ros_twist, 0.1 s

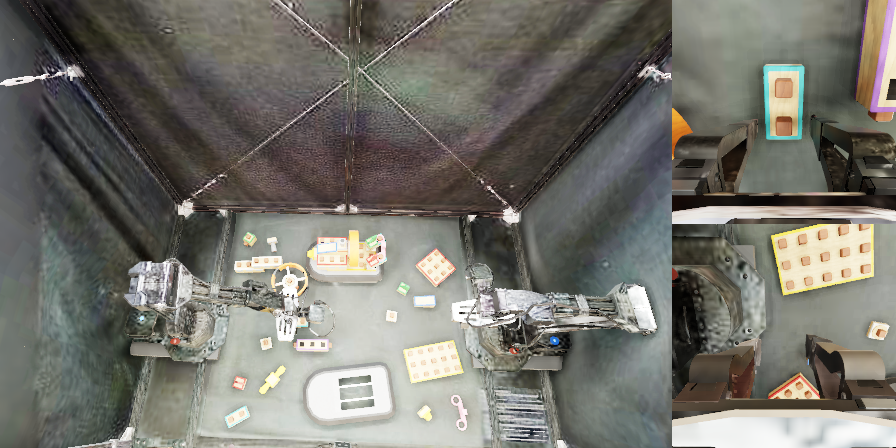R 2 -335 198, 0 0 -100, -1 100 0, 40. L 29 169 20, 0 -7 -100, -100 -1 0, 45. Camera -219 19 1228, 44 2 -90, 3 -100 0

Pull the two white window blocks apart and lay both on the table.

right_twist: {linear: {x: 0.000, y: 0.000, z: 0.000}, angular: {x: 0.00, y: 0.00, z: 0.00}}
right_gripper: {position: 0.041}
left_twist: {linear: {x: 0.017, y: 0.012, z: 0.216}, angular: {x: 0.00, y: 0.00, z: 0.00}}
left_gripper: {position: 0.053}
